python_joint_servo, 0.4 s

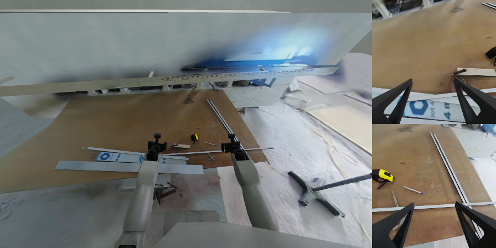R joints 6 -8 0 98 -1 -41 0, 588 -282 174, 77 -6 -64, 2 -99 12, 89. L joints -7 8 -1 -98 -1 39 0, 592 275 178, 79 7 -61, -3 -99 -15, 89. Torso joints -275. Base. Camera 159 59 912, 65 0 -76, 0 -100 0
right.servo_j([0.113, -0.148, 0.002, 1.704, -0.018, -0.715, 0.004])
right.gripper.move(0.089)
left.servo_j([-0.116, 0.140, -0.014, -1.709, -0.014, 0.681, 0.000])
left.gripper.move(0.089)
torso.move(-0.275)
base.move(0.000, 0.000, 0.000)

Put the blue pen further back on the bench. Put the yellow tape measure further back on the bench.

base.move(0.020, 0.000, 0.000)
